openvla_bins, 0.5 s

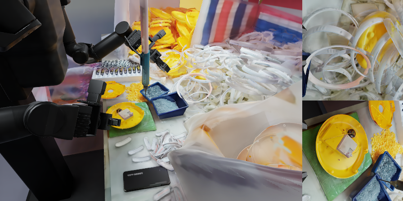R -158 80 694, 19 14 97, 97 13 -21, 60. L 79 -170 959, 69 62 37, 29 23 -93, 39. Camera 613, -1 -81 -59

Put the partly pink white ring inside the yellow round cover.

117 117 140 125 107 115 142 145 134 113 121 121 128 90
